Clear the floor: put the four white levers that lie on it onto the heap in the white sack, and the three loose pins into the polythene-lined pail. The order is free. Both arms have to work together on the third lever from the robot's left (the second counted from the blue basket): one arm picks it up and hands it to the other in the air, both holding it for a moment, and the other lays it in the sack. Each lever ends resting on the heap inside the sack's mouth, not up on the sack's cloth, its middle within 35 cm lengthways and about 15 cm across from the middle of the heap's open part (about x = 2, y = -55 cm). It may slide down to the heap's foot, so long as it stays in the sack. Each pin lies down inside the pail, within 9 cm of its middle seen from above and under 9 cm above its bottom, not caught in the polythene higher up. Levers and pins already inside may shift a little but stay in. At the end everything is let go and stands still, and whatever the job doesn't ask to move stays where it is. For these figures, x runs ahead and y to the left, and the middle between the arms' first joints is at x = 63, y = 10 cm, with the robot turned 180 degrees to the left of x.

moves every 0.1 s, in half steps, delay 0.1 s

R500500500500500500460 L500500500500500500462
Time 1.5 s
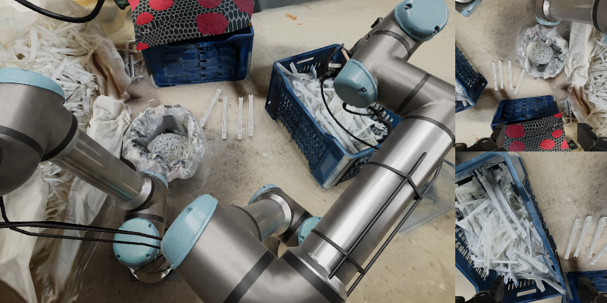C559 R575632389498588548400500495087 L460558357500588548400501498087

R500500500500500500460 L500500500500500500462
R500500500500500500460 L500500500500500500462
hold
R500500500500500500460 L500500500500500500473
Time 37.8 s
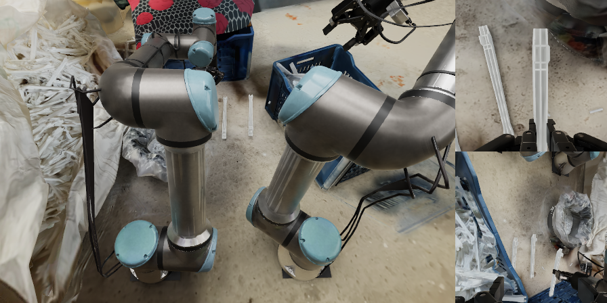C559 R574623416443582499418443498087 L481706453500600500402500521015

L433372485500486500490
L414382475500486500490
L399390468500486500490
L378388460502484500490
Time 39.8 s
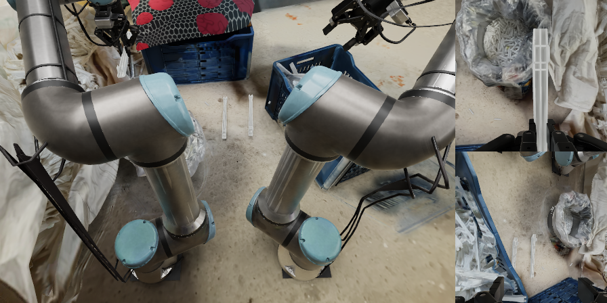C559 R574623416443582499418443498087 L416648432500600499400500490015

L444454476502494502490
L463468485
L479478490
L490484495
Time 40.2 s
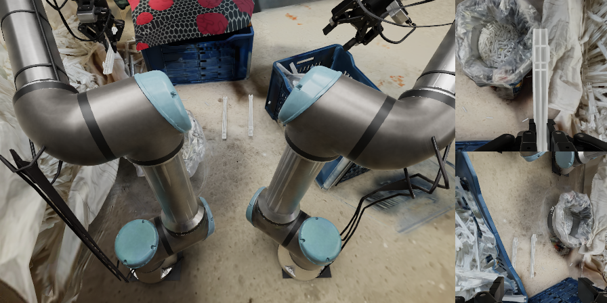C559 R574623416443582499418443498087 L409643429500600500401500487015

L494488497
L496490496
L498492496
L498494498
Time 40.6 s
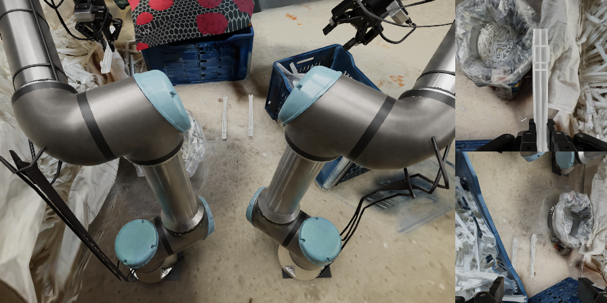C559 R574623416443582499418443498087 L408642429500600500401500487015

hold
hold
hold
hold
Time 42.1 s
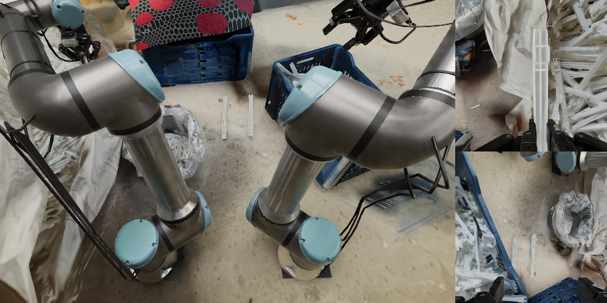C559 R574623416443582499418443498087 L372674443492600498403492475015

L332700508495482510490
L368660503497486508490
L391636497497488506490
L431590496498492504490
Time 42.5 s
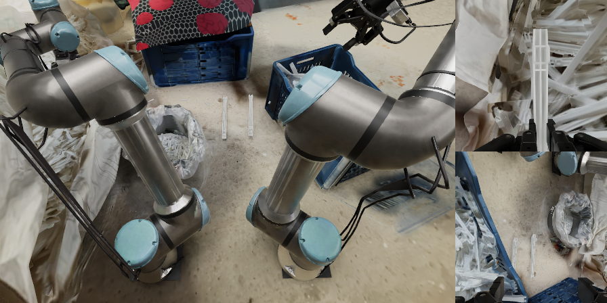C559 R574623416443582499418443498087 L353695445488599496406487469015

L459556495
L480534496
L490520497
L496512498
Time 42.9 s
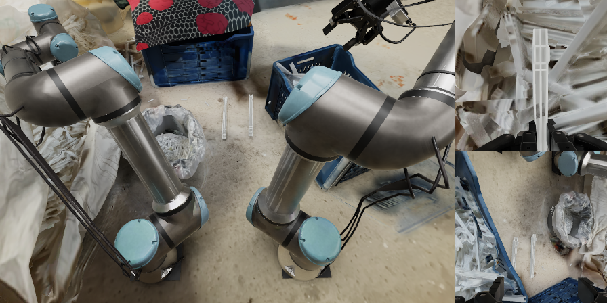C559 R574623416443582499418443498087 L347703444487599496407486467015

L498510498
L500508498
L500506500
hold
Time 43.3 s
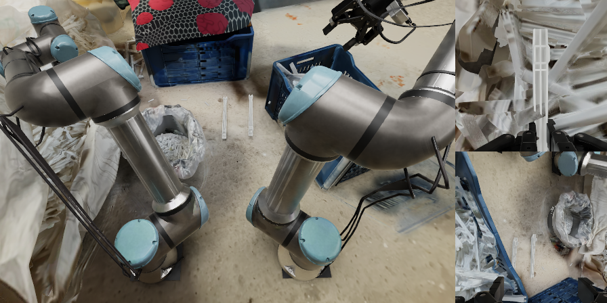C559 R574623416443582499418443498087 L347704444487599496407486467015

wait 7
L502500500
L502502500
L502504500
L502506500
L502508500
L500508500
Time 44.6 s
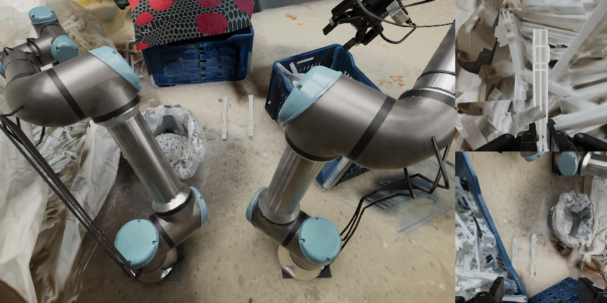C559 R574623416443582499418443498087 L347705444487599495407486467015

L500510500
L500512500
L502512498
L502514498
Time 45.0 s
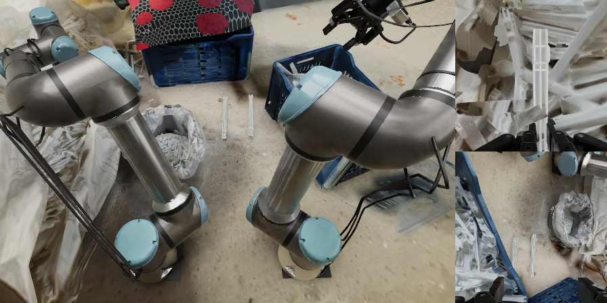C559 R574623416443582499418443498087 L347706444487599496407486467015

L502512498
L502512500
L500512500
L500514500
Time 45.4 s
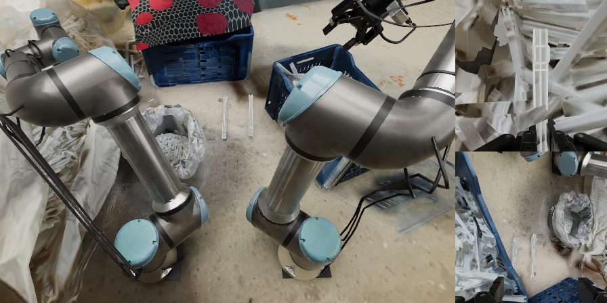C559 R574623416443582499418443498087 L347707444487599496407486467015

L500514500
L502514500
L502514498
L502512498
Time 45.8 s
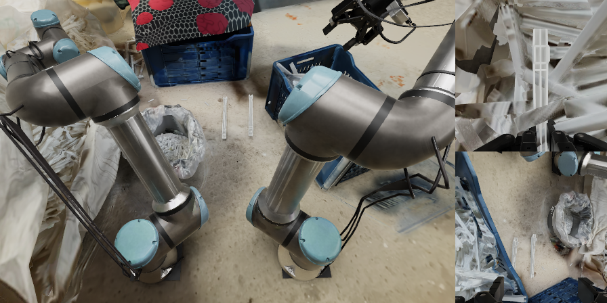C559 R574623416443582499418443498087 L347708444487599496407486467015

L502512498
L502512500
L500512500
L500514500
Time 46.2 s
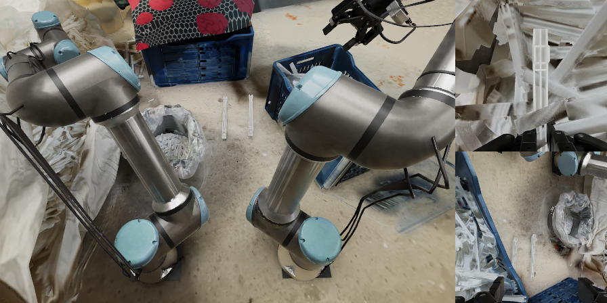C559 R574623416443582499418443498087 L347709444487599496407486467015

L500514500
L502514500
L502514498
L502514498
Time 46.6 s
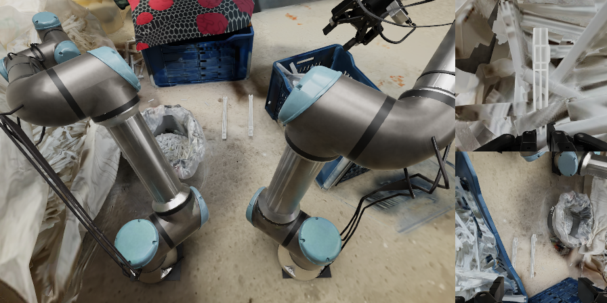C559 R574623416443582499418443498087 L347709444487599496407486467015

L502514498
L502514498
L500500500
hold
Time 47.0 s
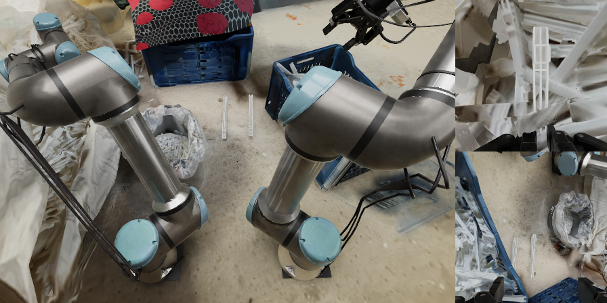C559 R574623416443582499418443498087 L347710444486599496407486467015

L500498500
hold
L500498500500500500527
L500500500500500500527
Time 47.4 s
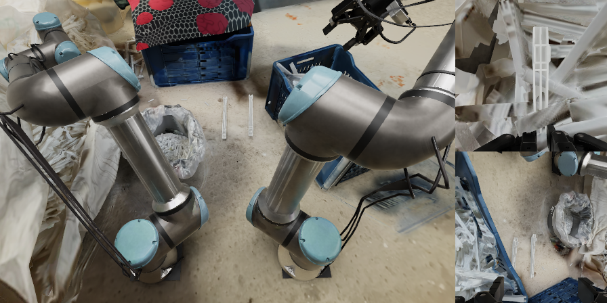C559 R574623416443582499418443498087 L347710444487599495407486467015

L500500500500500500527
L500500500500500500527
L506480500500500500522
L512460499500500500506
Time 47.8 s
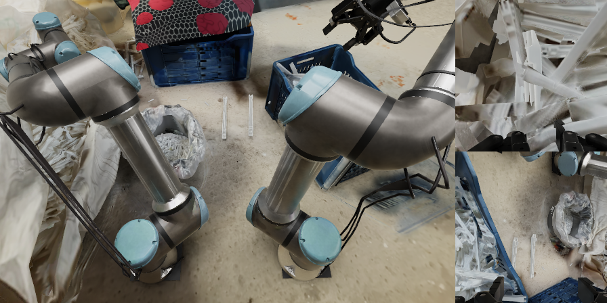C559 R574623416443582499418443498087 L347710444487599495407486467039

L532426495
L550394492502502500500
L577380486502506500500
L601374480502510498500
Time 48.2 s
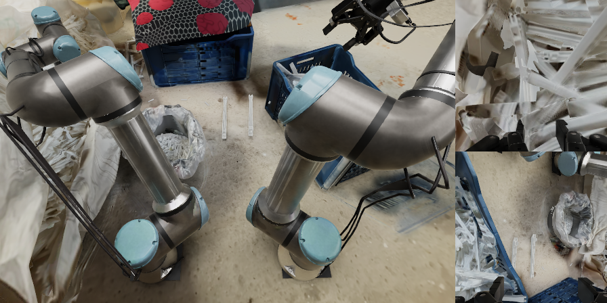C559 R574623416443582499418443498087 L350703444487599495407486467042

L622378472502512496500
L636386467502514494500
L634396467502514494500
L630406467502512494500
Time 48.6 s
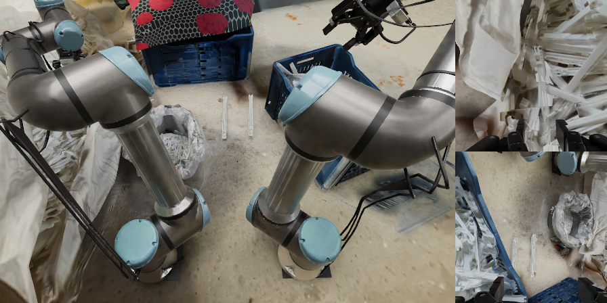C559 R574623416443582499418443498087 L363688441488599497405488471042

L608424473502510496500
L588440477500508498500
L561458483500506498500
L537474489
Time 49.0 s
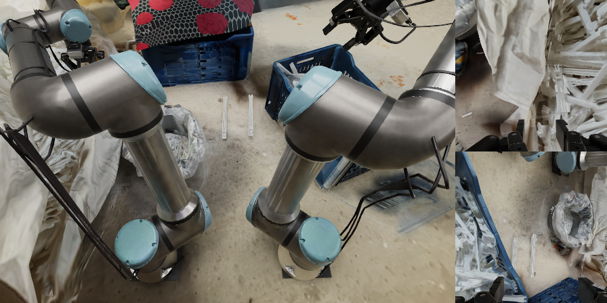C559 R574623416443582499418443498087 L376679438490599498404490475042

L522486494
L512492497
L506496498
L504498498
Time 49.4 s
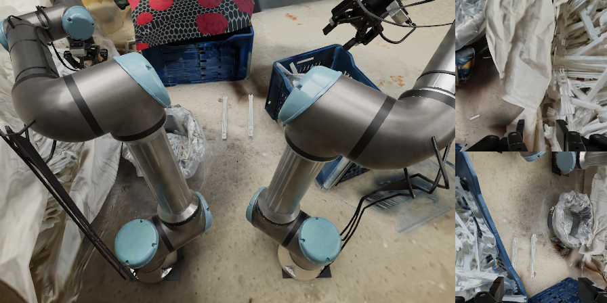C559 R574623416443582499418443498087 L380677437490599497403490476042

hold
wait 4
L515508509
L563530531502504500500
L637564559502508498500
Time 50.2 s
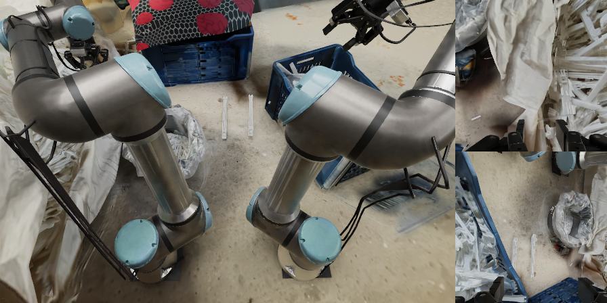C559 R574623416443582499418443498087 L381676437490600498403490477042

L727604582503514494500
L702596570502512494500
L771622570501516492500
L709594547502512494500
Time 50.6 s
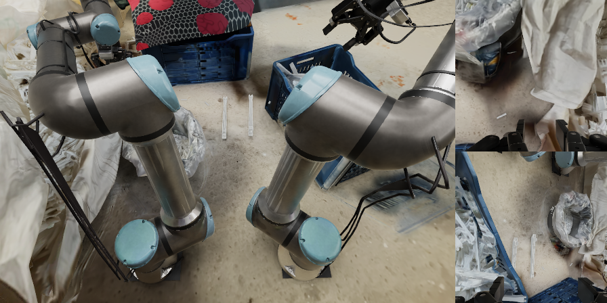C559 R574623416443582499418443498087 L401685445492600499402492481042

L776620538502516494500
L715594523502512496500
L784622507500516494500
L721594498500514494500
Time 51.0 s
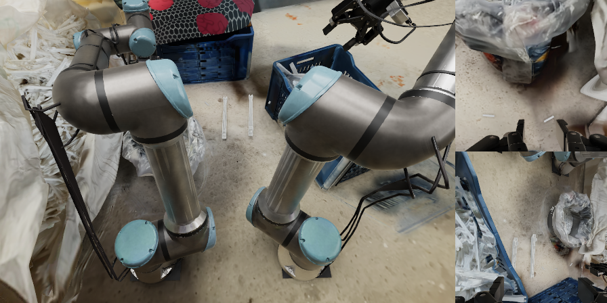C559 R574623416443582499418443498087 L430698451494600501401494487042

L779618475499516492500
L715590474498512494500
L757608449498514494500
L693582456498512496500
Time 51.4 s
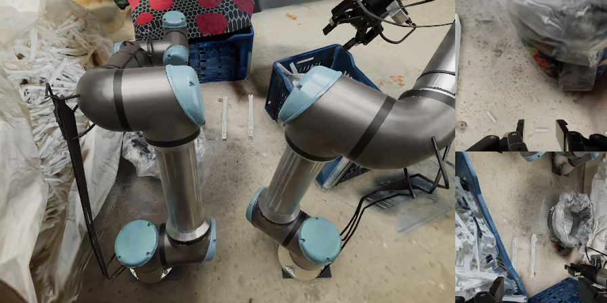C559 R574623416443582499418443498087 L460710449497600501400497493042

L718592436498514494500
L709588427498512494500
L681578431498510496500
L630558445498508498500
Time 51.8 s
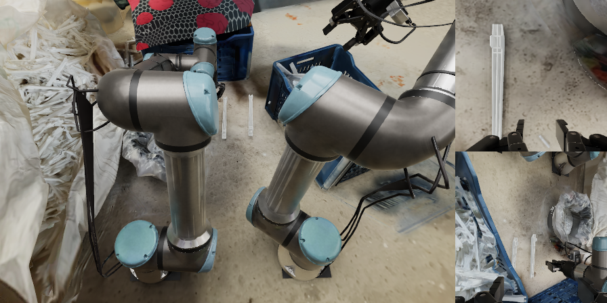C559 R574623416443582499418443498087 L485720443499600501400499498042

L579538463
L542522478
L519512488
L510508495
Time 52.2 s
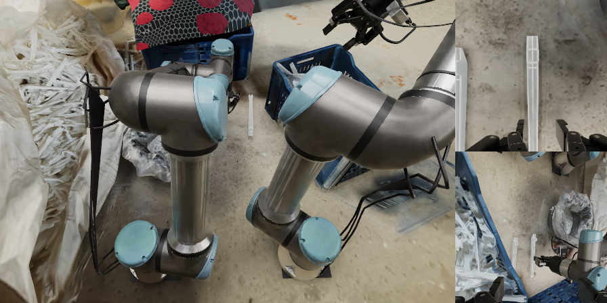C559 R574623416443582499418443498087 L497725438500600500400500501042

L504506498
hold
hold
L496498502
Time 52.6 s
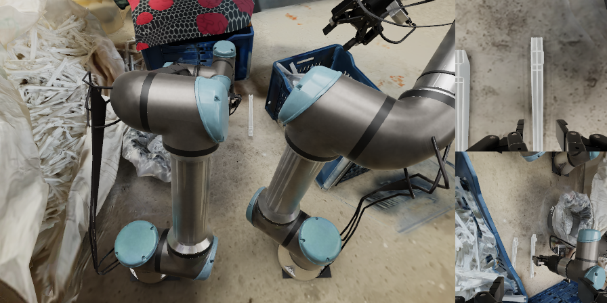C559 R574623416443582499418443498087 L499726437500600500400500501042

L496498502
L496498502
L496498502
L498498502
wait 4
L502510498500498498500
L504522498
L504526498
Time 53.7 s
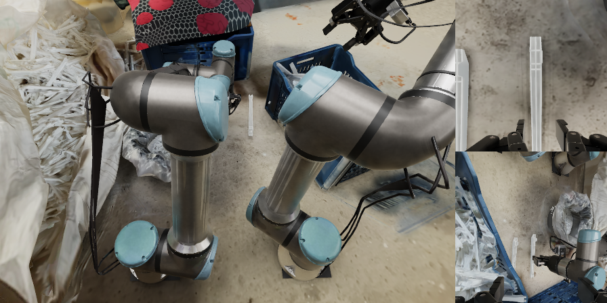C559 R574623416443582499418443498087 L498726437500600500400500501042

L504538496
L502542498
L502548498
L502548498
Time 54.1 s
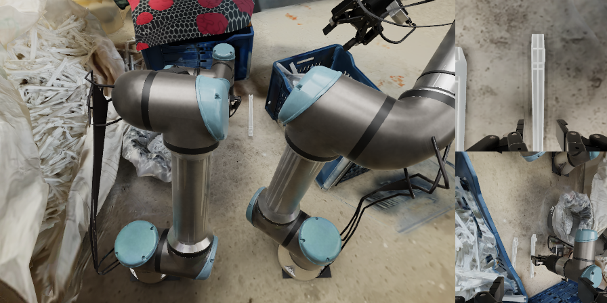C559 R574623416443582499418443498087 L499730437500600500400500500042

L502538498500498500460
L502528498500498500460
L502516498500498500460
L502510498
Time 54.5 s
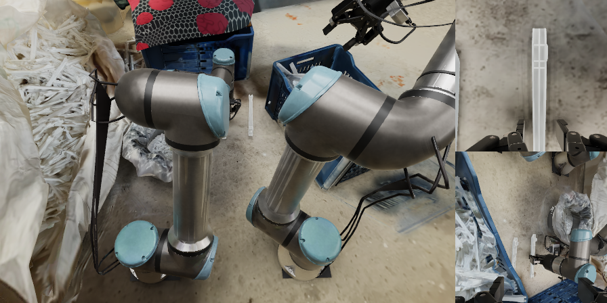C559 R574623416443582499418443498087 L499734437500600500400500500037

L502506498500500500468
L502504498500500500484
L498480494500500500485
L495456490500500500485
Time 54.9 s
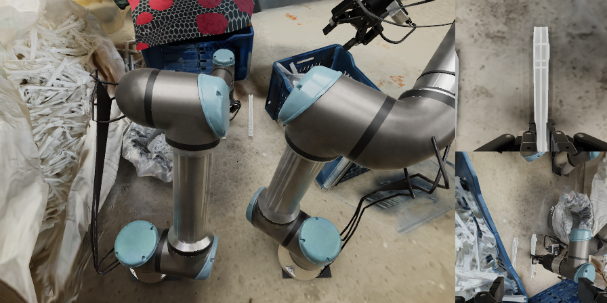C559 R574623416443582499418443498087 L499735437500600500400500499015

L489410485500498500485
L484370481
L474338480500496500490
L466316481500494500490
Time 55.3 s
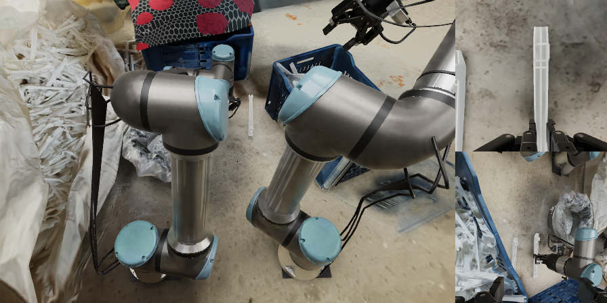C559 R574623416443582499418443498087 L498727435500600500400500499015

L471352484
L455350486
L441350487502494500490
L415346491
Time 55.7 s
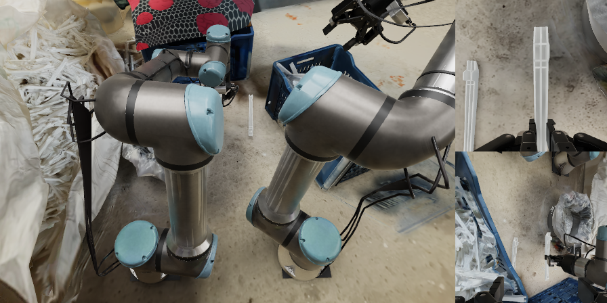C559 R574623416443582499418443498087 L494708433500600499400500497015

L427378494
L411378495500496500490
L394384499
L372380502500496500490
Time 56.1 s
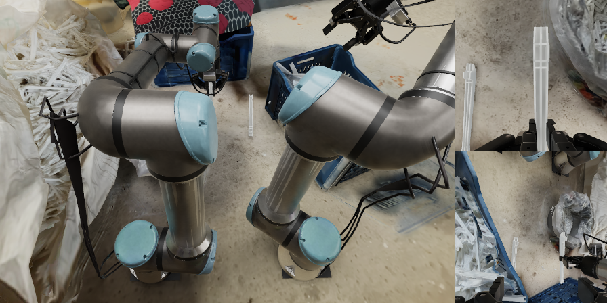C559 R574623416443582499418443498087 L485693433500600500400500495015

L392406503
L380406506502496500490
L372406506502494500490
L356398508
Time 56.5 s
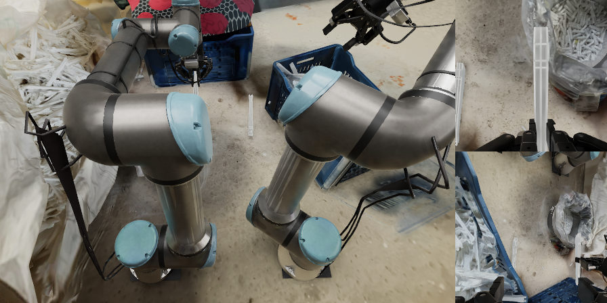C559 R574623416443582499418443498087 L471681433500600499400500493015

L384416505
L376412504500496500490
L370408505
L356398506500494500490
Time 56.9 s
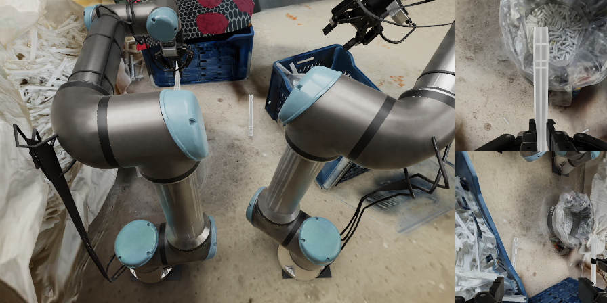C559 R574623416443582499418443498087 L455671434500600500400500491015

L384416505
L376412504
L370408505
L364406505500496500490
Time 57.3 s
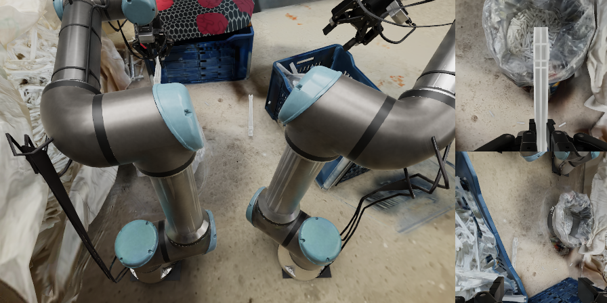C559 R574623416443582499418443498087 L440660435500600500401500489015

L360406505
L378418506500496500490
L398430504
L430452502
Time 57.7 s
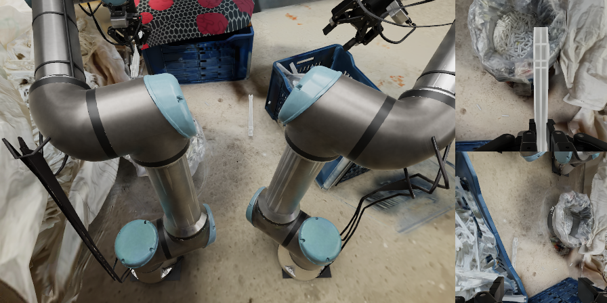C559 R574623416443582499418443498087 L424650436500600500401500488015

L456470500
L476482498
L488490499
L494494498
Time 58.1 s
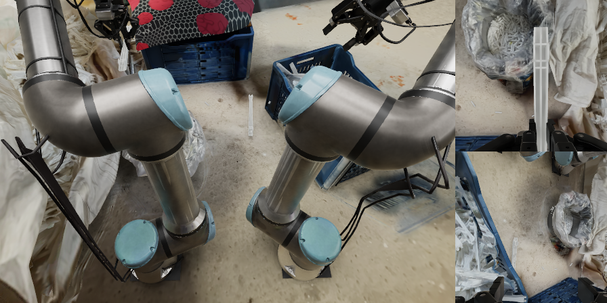C559 R574623416443582499418443498087 L418646436500600500401500487015

L498496498
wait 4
L481512510500498502490
L426552532500492504490
L348610557501486508490
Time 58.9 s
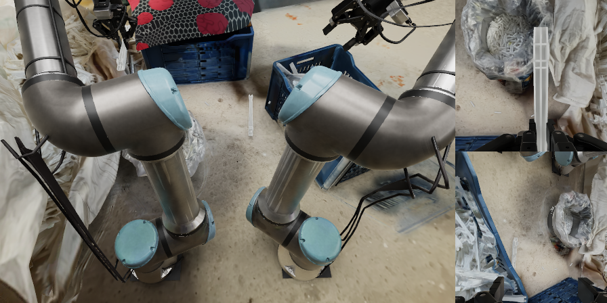C559 R574623416443582499418443498087 L417645437500600500401500487015

L263678574499480512490
L292660561499484510490
L343624541499488508490
L308654532497484510490
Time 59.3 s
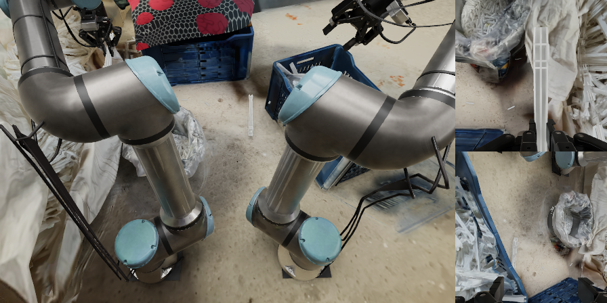C559 R574623416443582499418443498087 L395660444496600500402496481015

L261694520495480512490
L292670513497482510490
L342632505497488508490
L331648490497486508490
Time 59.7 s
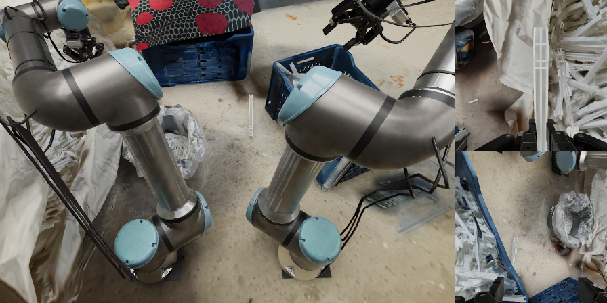C559 R574623416443582499418443498087 L371679447492600498404492474015

L326656478495486510490
L337648475495486508490
L376614478497490506490
L422576484498494504490
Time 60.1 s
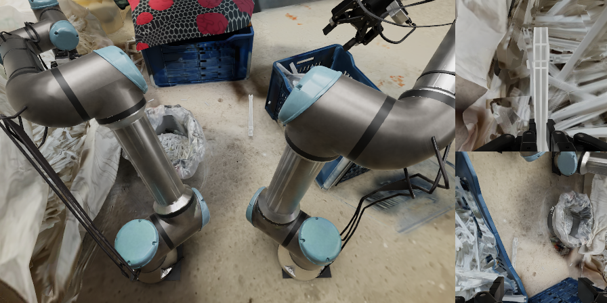C559 R574623416443582499418443498087 L352696446488599496406488469015

L459544491
L482524495
L492514497
L496510498
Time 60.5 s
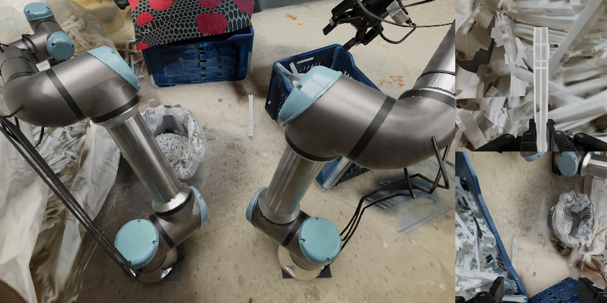C559 R574623416443582499418443498087 L345702444487599496407486467015

L500506498
L500504500
hold
hold
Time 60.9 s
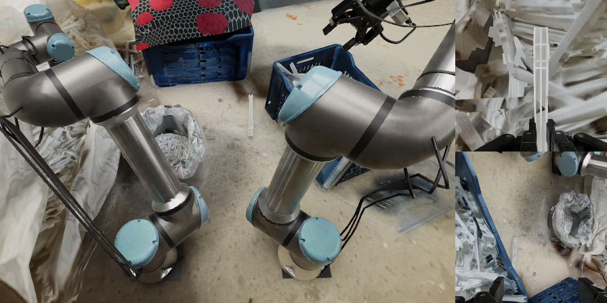C559 R574623416443582499418443498087 L344703444487599495407486467015

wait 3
L502500500
L502502500
L500504500
L500506500
L500508500
L502508500
L502510500
L502510500
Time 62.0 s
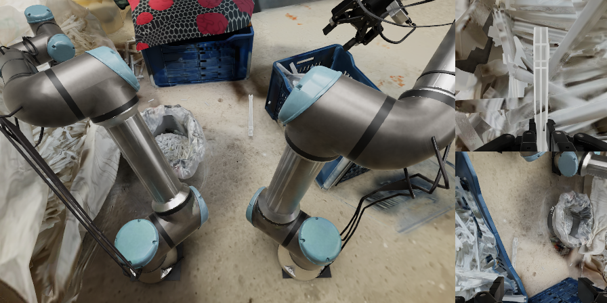C559 R574623416443582499418443498087 L344704444487599495407486467015

L502510500
L500512502
L500512502
L500512502
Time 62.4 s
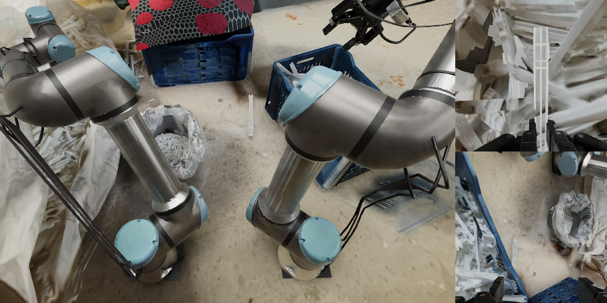C559 R574623416443582499418443498087 L344705444487599495407486467015

L502512500
L502510500
L502510500
L502510500
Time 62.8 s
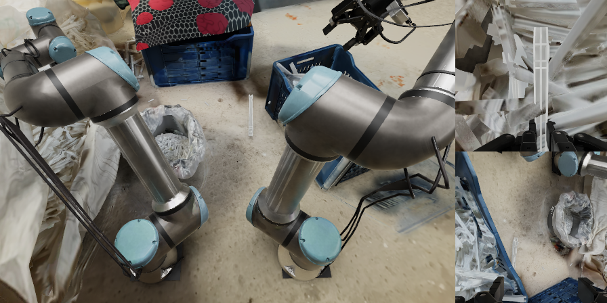C559 R574623416443582499418443498087 L344706444487599495407486467015

L502512500
L502512500
L500512500
L500512500
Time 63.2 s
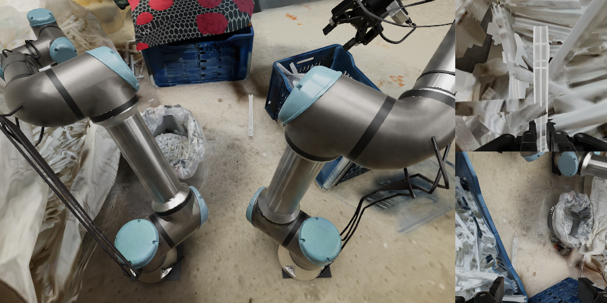C559 R574623416443582499418443498087 L344707444487599495407486467015

L500512500
L500512500
L502512500
L502512500
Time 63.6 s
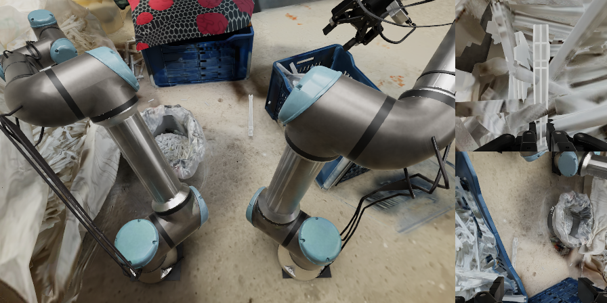C559 R574623416443582499418443498087 L344708444487599495407486467015

L500500500
hold
L500498500
hold
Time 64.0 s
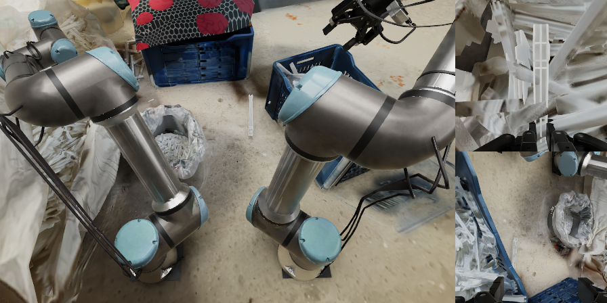C559 R574623416443582499418443498087 L344708444487599496407486467015

L500498500500500500527
L500498500500500500527
L500500500500500500527
L500500500500500500527
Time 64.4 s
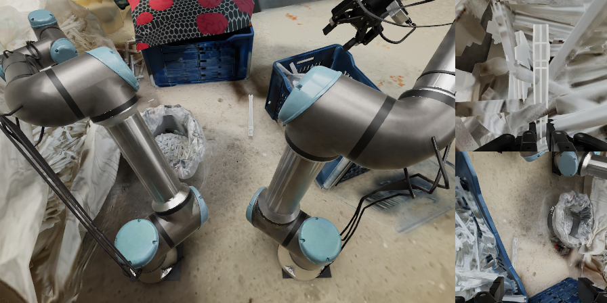C559 R574623416443582499418443498087 L344708444487599495407486467017

L506478500500500500523
L512456499500500500506
L534420495
L554388494502502500500
